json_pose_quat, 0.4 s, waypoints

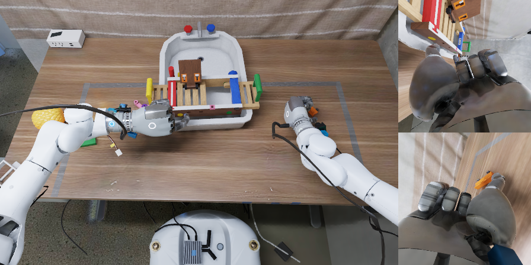R 657 -379 51, 55 -78 -31, -82 -57 -2, 84, tips -62 -116 234, -58 -215 234, -20 -142 134, 1 -143 131, 21 -149 123. L 581 83 144, 78 -39 -48, -17 -89 43, 44, tips -69 139 220, -68 194 221, -32 149 122, -11 150 120, 9 156 112. Camera 158 9 845, 46 1 -89, -1 -100 -1
{"right": {"position": [0.657, -0.379, 0.051], "rotation": [0.265, 0.713, -0.382, 0.526], "gripper": 0.084, "thumb": [-0.062, -0.116, 0.234], "index": [-0.058, -0.215, 0.234], "middle": [-0.020, -0.142, 0.134], "ring": [0.001, -0.143, 0.131], "little": [0.021, -0.149, 0.123]}, "left": {"position": [0.581, 0.083, 0.144], "rotation": [0.238, 0.861, 0.023, 0.448], "gripper": 0.044, "thumb": [-0.069, 0.139, 0.220], "index": [-0.068, 0.194, 0.221], "middle": [-0.032, 0.149, 0.122], "ring": [-0.011, 0.150, 0.120], "little": [0.009, 0.156, 0.112]}}

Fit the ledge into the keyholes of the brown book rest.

{"right": {"position": [0.653, -0.381, 0.041], "rotation": [0.268, 0.711, -0.377, 0.529], "gripper": 0.087}, "left": {"gripper": 0.046, "index": [-0.068, 0.193, 0.221], "ring": [-0.011, 0.151, 0.120]}}
